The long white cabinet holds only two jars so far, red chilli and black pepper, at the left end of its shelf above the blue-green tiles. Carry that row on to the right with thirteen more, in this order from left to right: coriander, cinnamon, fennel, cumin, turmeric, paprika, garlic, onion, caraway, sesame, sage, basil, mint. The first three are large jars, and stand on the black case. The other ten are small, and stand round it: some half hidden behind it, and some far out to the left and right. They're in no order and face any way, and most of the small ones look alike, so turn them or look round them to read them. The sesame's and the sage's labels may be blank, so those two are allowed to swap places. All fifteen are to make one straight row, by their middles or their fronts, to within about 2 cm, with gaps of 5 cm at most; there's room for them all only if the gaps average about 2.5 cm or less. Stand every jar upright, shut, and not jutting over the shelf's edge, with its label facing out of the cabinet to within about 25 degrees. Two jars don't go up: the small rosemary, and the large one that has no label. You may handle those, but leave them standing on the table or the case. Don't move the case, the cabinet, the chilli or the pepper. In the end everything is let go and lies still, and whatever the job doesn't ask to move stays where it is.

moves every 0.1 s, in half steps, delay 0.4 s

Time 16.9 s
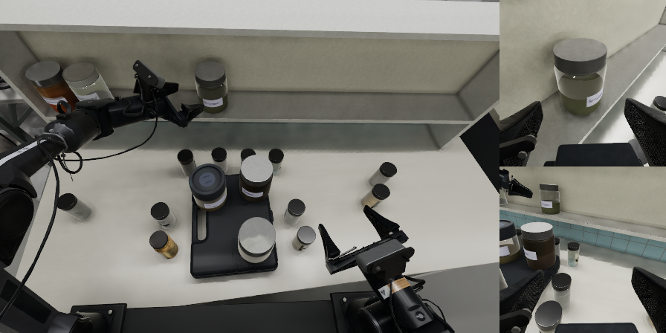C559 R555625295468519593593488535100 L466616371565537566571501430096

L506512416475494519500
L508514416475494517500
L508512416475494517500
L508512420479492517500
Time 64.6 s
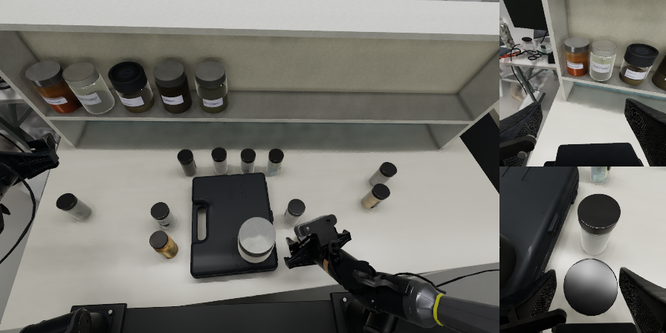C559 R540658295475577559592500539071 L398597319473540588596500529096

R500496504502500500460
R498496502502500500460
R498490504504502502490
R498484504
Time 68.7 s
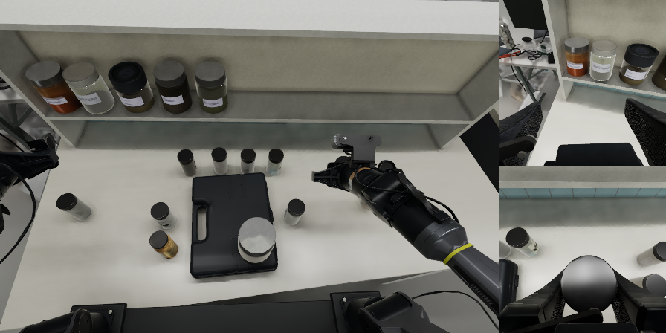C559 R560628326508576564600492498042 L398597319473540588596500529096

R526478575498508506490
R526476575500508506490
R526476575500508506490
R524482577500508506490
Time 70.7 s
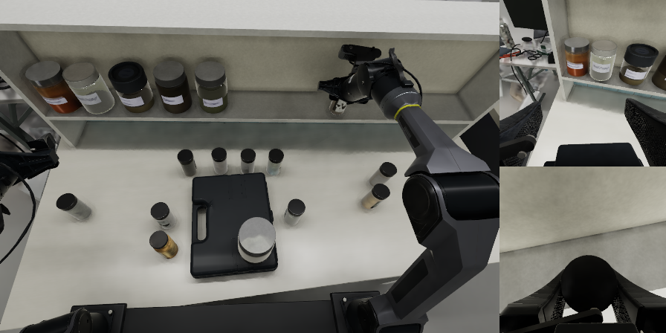C559 R569619381510578562599499484042 L398597319473540588596500529096

R507510522
R507510518
R507510512
R506510508
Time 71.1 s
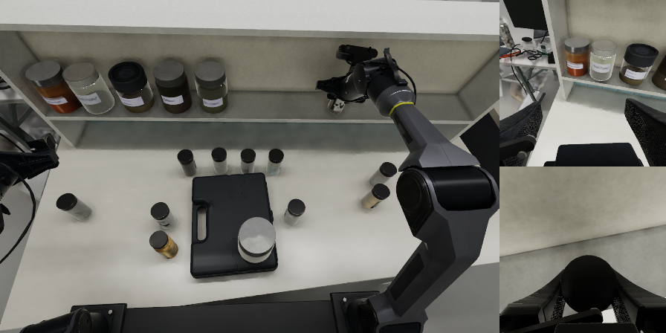C559 R569622384511578562599499484042 L398597319473540588596500529096

R506510506
R506510506
R506510506
R506510506
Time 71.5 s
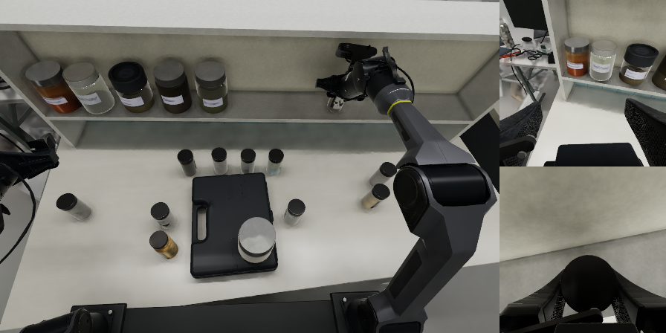C559 R569622386511578562599499484042 L398597319473540588596500529096

R504510506
R502510504
R500510500
R500508498
R500508498
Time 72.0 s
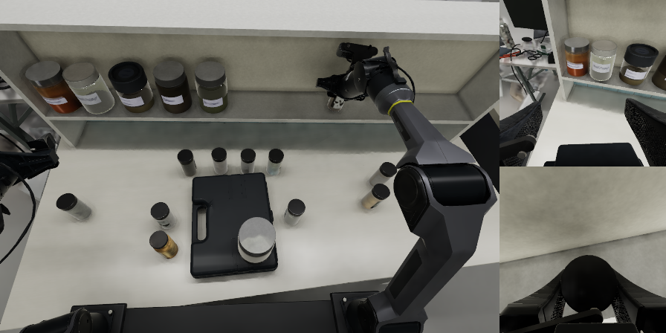C559 R569622387510577563599500484042 L398597319473540588596500529096

R500508498
R500508498498502500519
R500508498498502500519
R500506498500502500517
R500492498
R500478500
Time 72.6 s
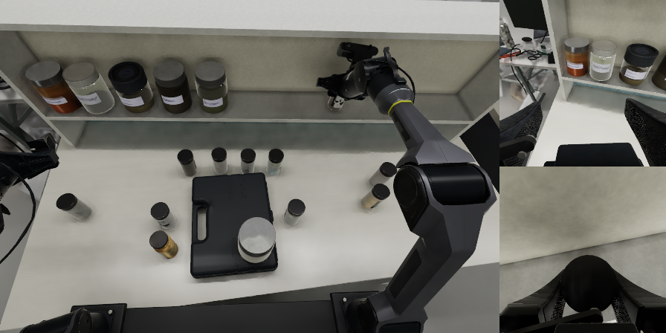C559 R570622387510577563599500484043 L398597319473540588596500529096

R498474504506500500500
R498476502
R495478482
R492476462
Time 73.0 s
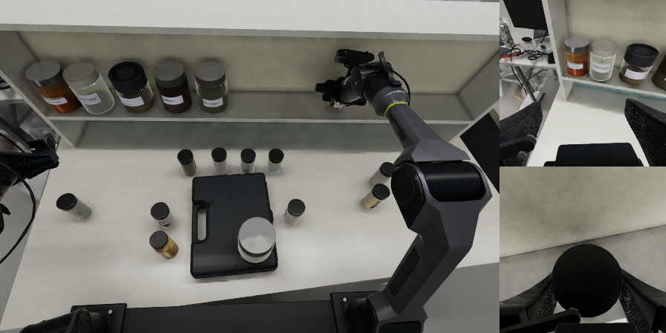C559 R570626387511579560599499483060 L398597319473540588596500529096

R489484439
R484492427
R482500421
R484502419
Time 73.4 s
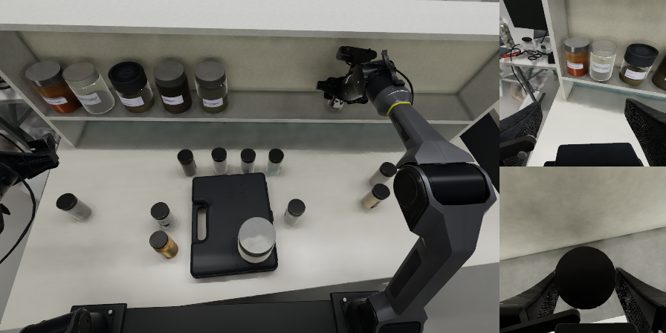C559 R570623385511578562599500483060 L398597319473540588596500529096

R500510422506498498500
R512518427510498495500
R527528435516496493510
R539534442520494491510
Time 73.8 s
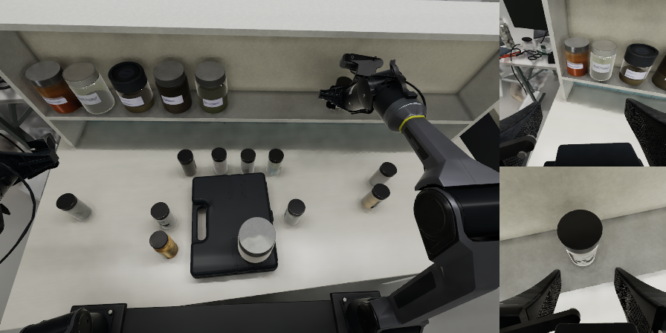C559 R569621373511577562598500482060 L398597319473540588596500529096

R545536446522492493506
R549534448524492493500
R549532448522490495500
R549530446520488497500
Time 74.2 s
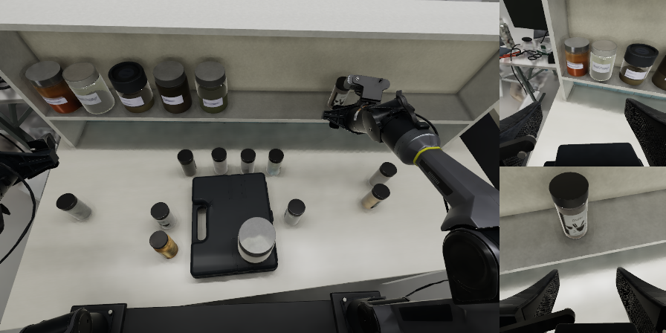C559 R571623361512573567599498484066 L398597319473540588596500529096

R551528447518486497500
R551526447518486497500
R549526444516484499500
R545526440514484501500
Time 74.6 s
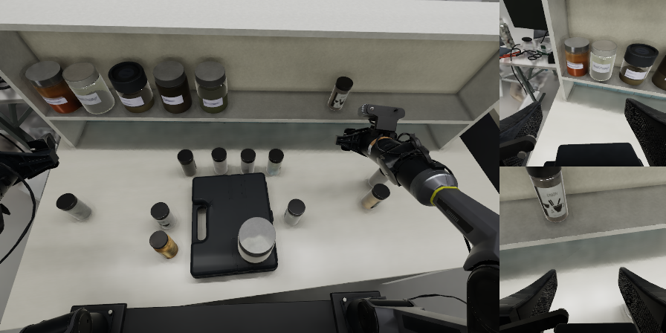C559 R578628352512564576599497487069 L398597319473540588596500529096

R541524436512482503500
R537524434512480503500
R536522432510480503500
R532522432508478504500
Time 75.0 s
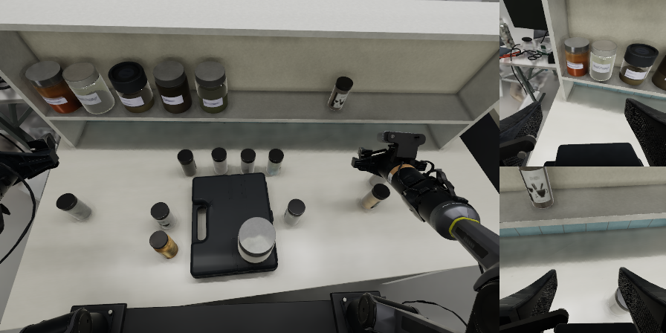C559 R589633342507555583600496494069 L398597319473540588596500529096

R530526431506478504500
R525528433504478506500
R512522455502484504500
R500528464502480504500
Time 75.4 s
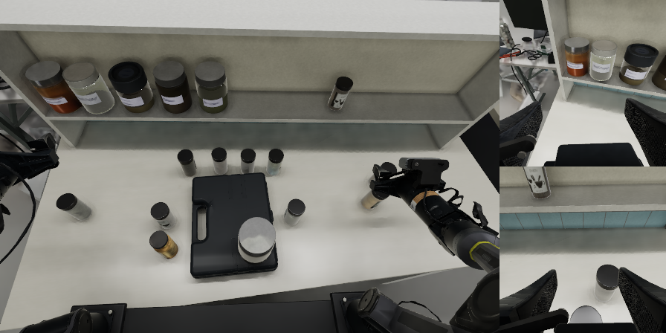C559 R597635331499548588600498503069 L398597319473540588596500529096

R496532470502480504500
R497530476502482502500
R493526486500486500500
R490524495500488500500
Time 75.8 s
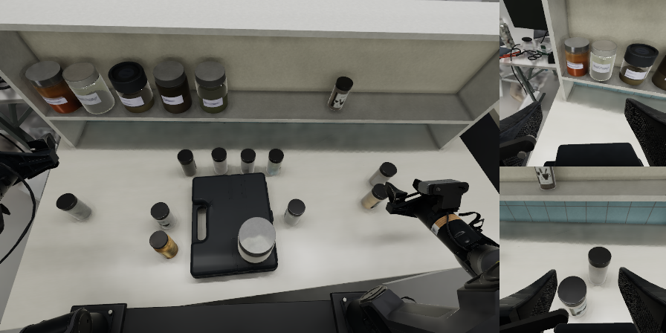C559 R602638321489546588599500513069 L398597319473540588596500529096

R490524499500488500500
R492522500500490500500
R492520500498492500500
R492518500498492500500
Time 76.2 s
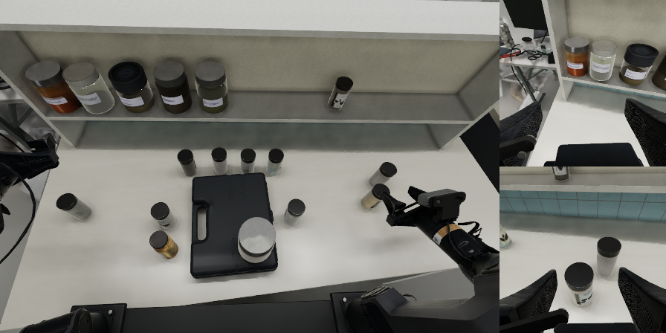C559 R600642318480545587597501522069 L398597319473540588596500529096

R492520500498492500500
R492518500500492500500
R496514502
R498508502
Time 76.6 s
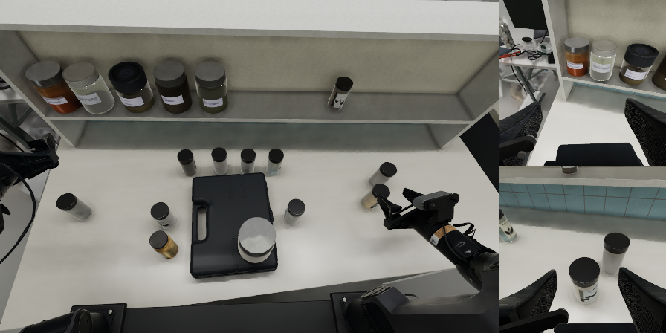C559 R598645317475546585596501527069 L398597319473540588596500529096

R500506502
R500504504
R500504502
R500504502
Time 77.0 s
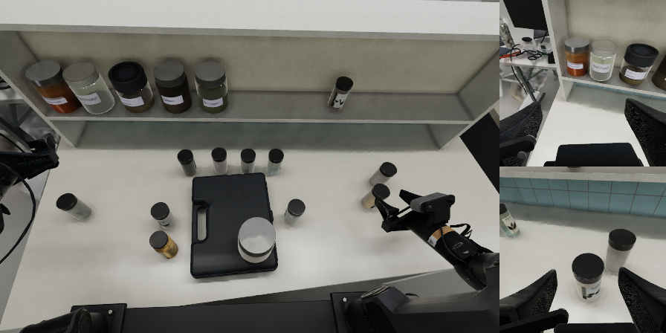C559 R598647317473546584595501530069 L398597319473540588596500529096

hold
hold
hold
hold
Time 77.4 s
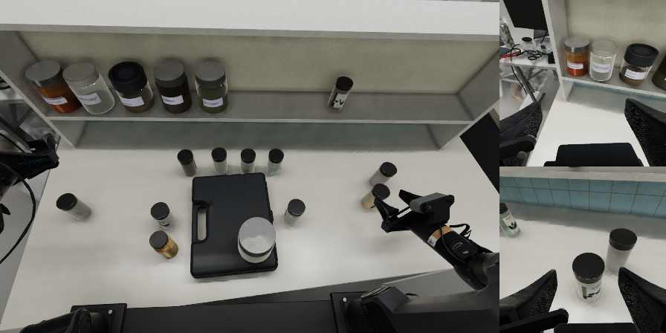C559 R597647317472546584595501531069 L398597319473540588596500529096

hold
R497514516
R494528532
R492538538
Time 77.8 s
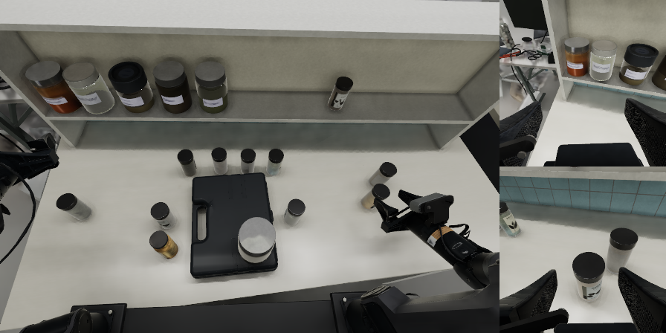C559 R597647317472546584595501531069 L398597319473540588596500529096

R496546536
R501542526496502496500
R501536520494502496500
R501528512494502496500
R502524508
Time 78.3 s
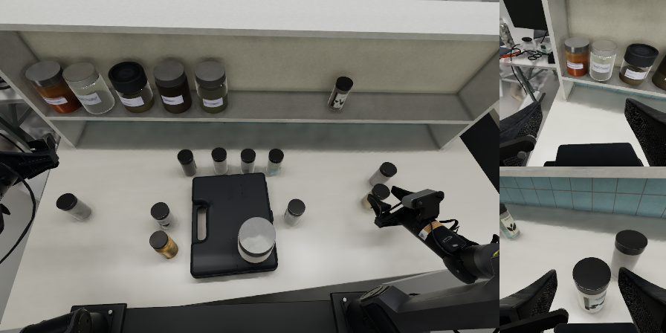C559 R595651322470544585595502532069 L398597319473540588596500529096

R504520504
R502518502
R504512500496502498460
R504510498496500498460
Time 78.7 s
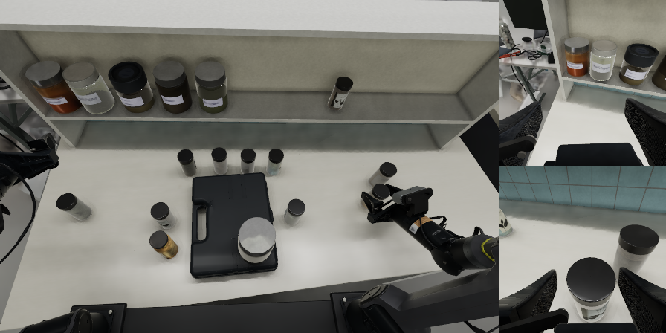C559 R594655325471545584595501532069 L398597319473540588596500529096

R504508496496500498460
R502508496496500500460
R502508496496500500460
R502508496496500500460
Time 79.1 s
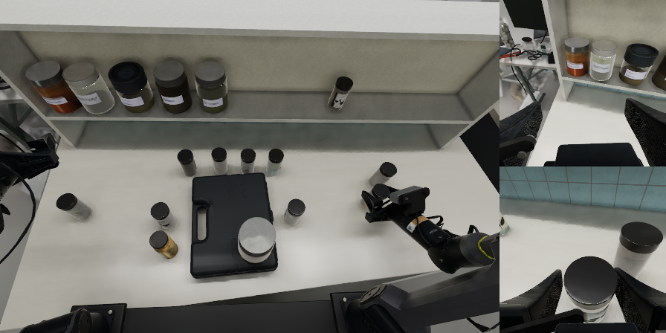C559 R594657326471545584595501532049 L398597319473540588596500529096

R502492496
R502476498
R502452498
R500430500502502498490
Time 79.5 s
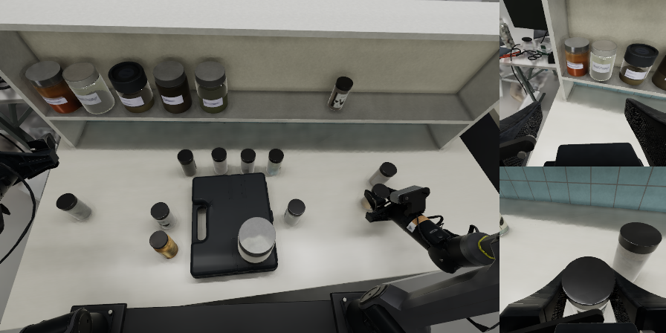C559 R595657327471545584595501532041 L398597319473540588596500529096

R498444502
R496466502
R498484502
R498488502
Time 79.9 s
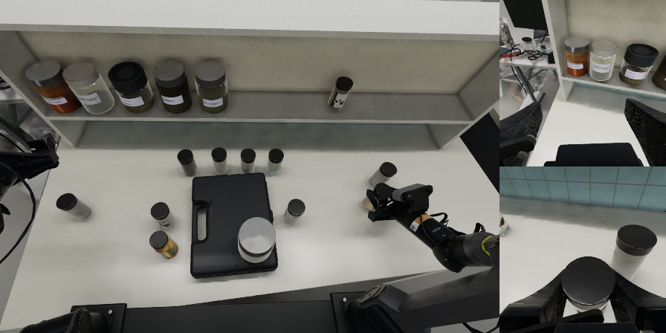C559 R595655326472548583595501532041 L398597319473540588596500529096

R498488502
R498488502
R498490502
R498492502
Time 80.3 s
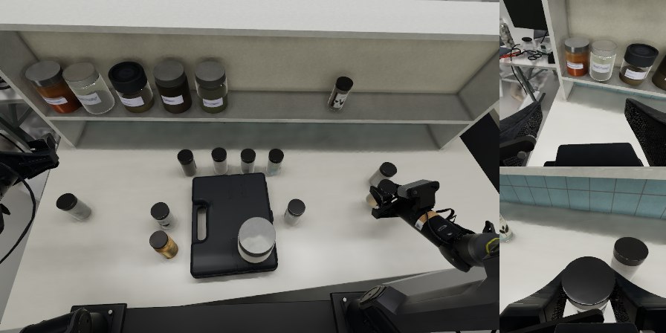C559 R595650326472547584595501531041 L398597319473540588596500529096

R498494502
R498496502
R498496502
R498496502
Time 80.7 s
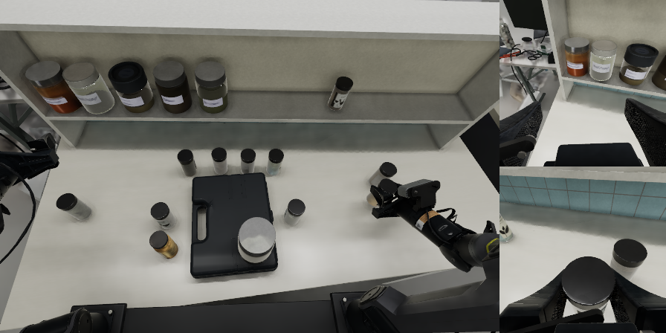C559 R595649326473547584595500531041 L398597319473540588596500529096

hold
hold
hold
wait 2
R487486515496506500490
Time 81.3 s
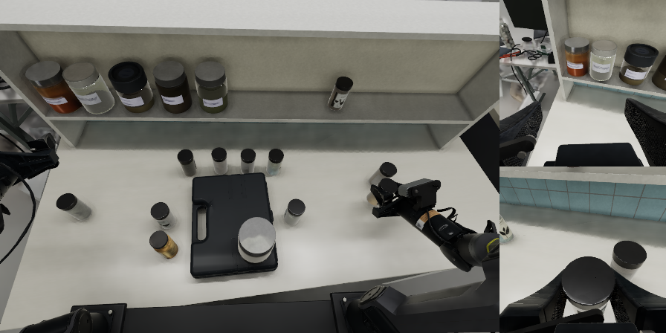C559 R595648326472547584595500531041 L398597319473540588596500529096

R474470533490514499490
R464454548486524501490
R461448554484534501490
R463446554486538501490
R465446552488540501490
R470450547490540501490
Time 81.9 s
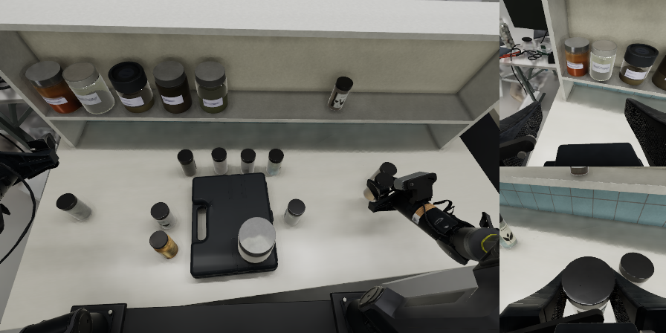C559 R591644330473548583595500531041 L398597319473540588596500529096

R472452543492538502490
R472454541494538502490
R470456539494540502490
R468456536496540500490
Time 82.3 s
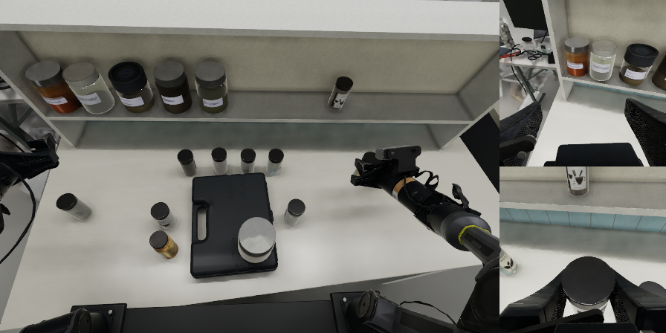C559 R582636338484553583598500519041 L398597319473540588596500529096

R468458534498542500490
R470462537502542498490
R470466539502540494490
R470468539504542492490
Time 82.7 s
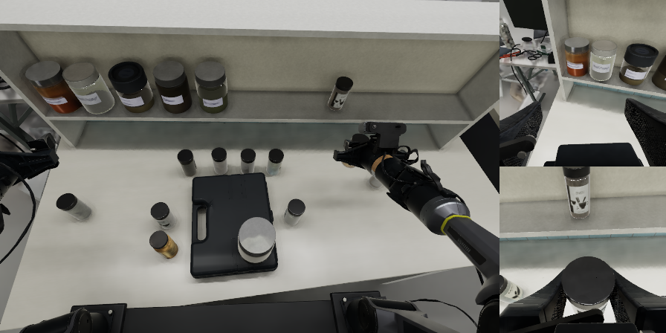C559 R572626347499556583600501500041 L398597319473540588596500529096

R468468538506542490490
R472474543508542492490
R474478547508538492490
R485488557506530492490
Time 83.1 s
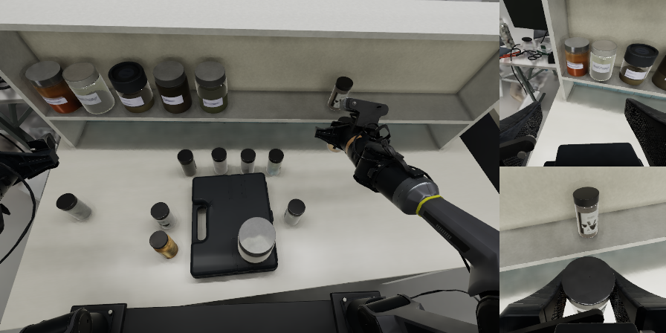C559 R562619354513554583599503483041 L398597319473540588596500529096

R497496566504522492490
R508506571500516492490
R514512573498512492490
R520512549498510494490
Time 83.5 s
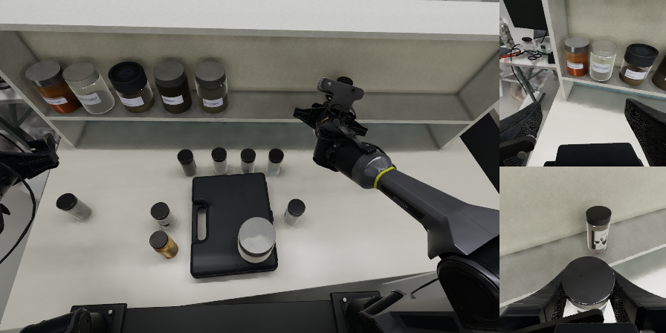C559 R554614362528550582594503467041 L398597319473540588596500529096

R526514543498508494490
R522514543498508494490
R520514545498506494490
R518512533496504494490
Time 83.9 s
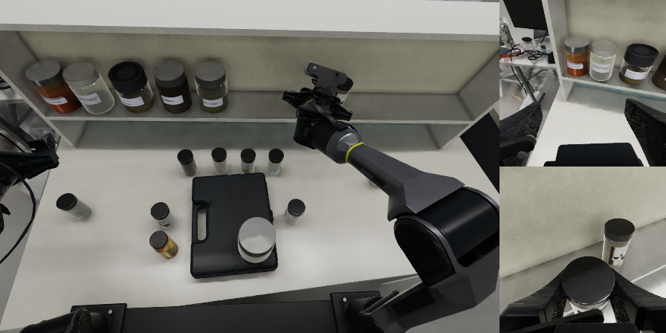C559 R550615374532548582593503462041 L398597319473540588596500529096

R517516525496504494490
R517516521496504496490
R515516521498504496490
R517516519498504496490
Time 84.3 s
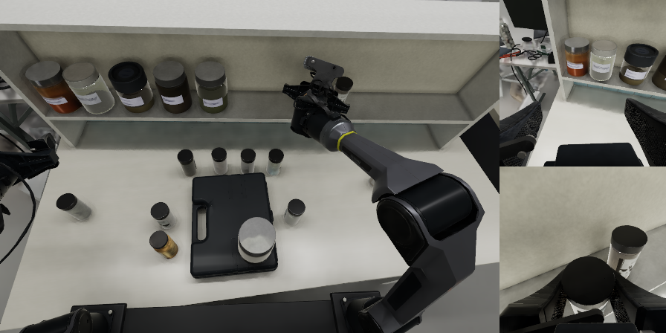C559 R551616381534547581592502460041 L398597319473540588596500529096

R517516517498504496490
R517514517498504496490
R517512517498506494490
R517510513498506494490
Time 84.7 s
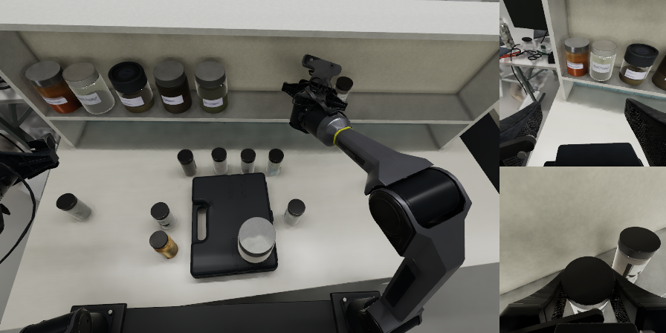C559 R551618384534548581592502460041 L398597319473540588596500529096

R518510507498504494490
R518510503498504494490
R518510501496504494490
R520510499496504494490
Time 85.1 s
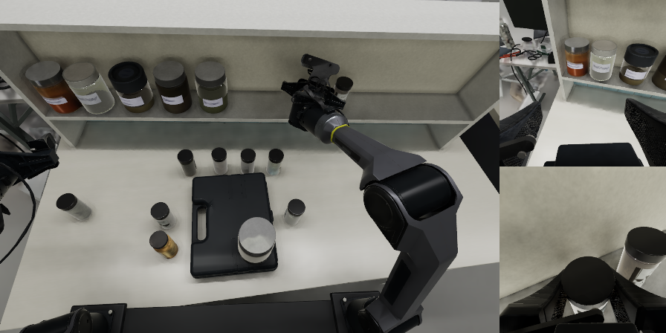C559 R551620387534548581592502460041 L398597319473540588596500529096

R520510499496504494490
R516510501498504496490
R512510501
R508508498
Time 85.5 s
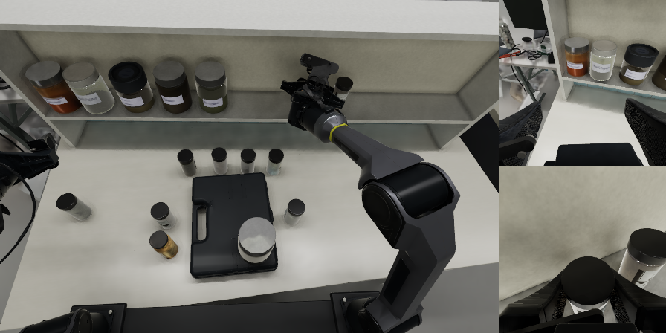C559 R551620387534547581592502461041 L398597319473540588596500529096

R506508498
R506508496
R506508496
R504508496
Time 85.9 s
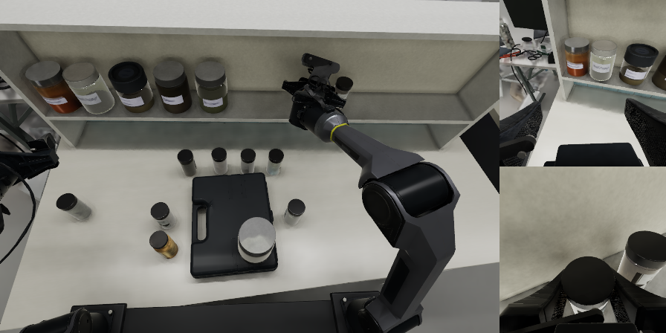C559 R552620388534547581592501461041 L398597319473540588596500529096

R504506496
R504506498
R504506498
R504506498
R504506498
R504506498
R502504498
R502504498
R502504498
R502504498
R502504498
R502504498
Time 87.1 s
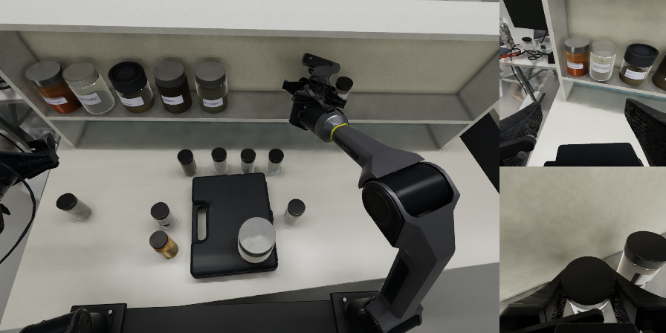C559 R553620388535546581592501460041 L398597319473540588596500529096

R502504498
R500504498498500500518
R500504498498500500518
R502504500498500500516
R492484504
R486470507508496502500
R486470507508496502500
R488472507508496502500
R481466487506498502500
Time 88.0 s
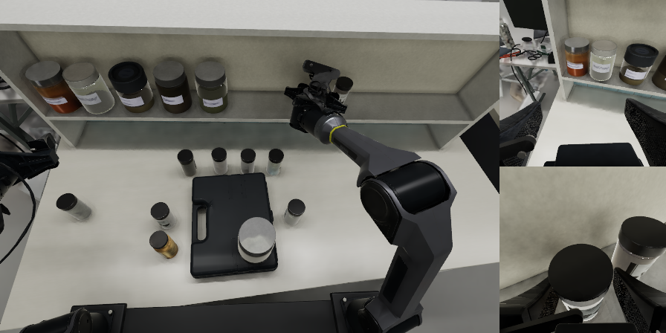C559 R555625387538550578591498458058 L398597319473540588596500529096

R474462469506498502500
R467462446
R467470432498500500500
R476478425494500500500
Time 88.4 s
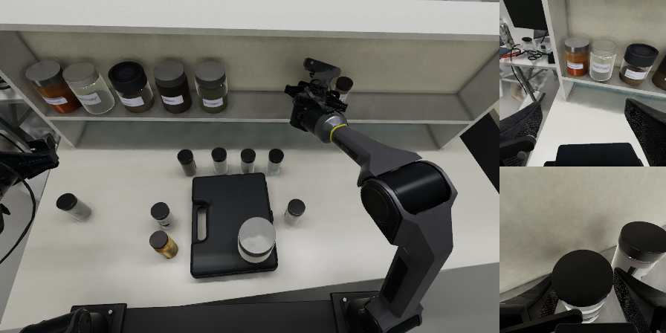C559 R555623387537549579591499458058 L398597319473540588596500529096

R484482421492500500500
R506496424488498503500
R526510429484494505500
R545526438482490507512
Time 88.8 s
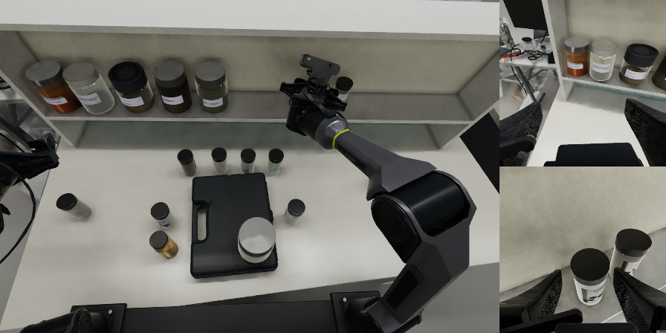C559 R549615380535546581592501460058 L398597319473540588596500529096

R555536447482488509512
R559540451483486511507
R556540453483486511500
R554542453485486511500
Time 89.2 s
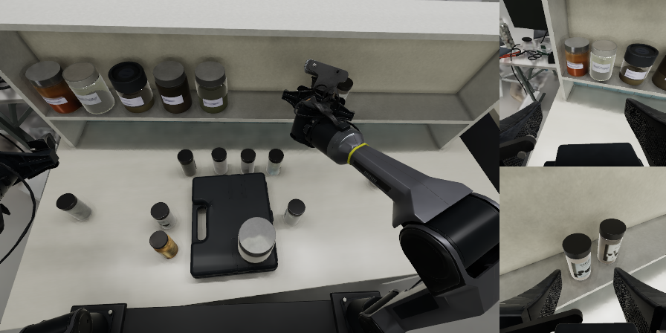C559 R551612368533551579592501461061 L398597319473540588596500529096

R552542453487486511500
R551546450492486510500
R550546452494488510500
R548548452496490508500
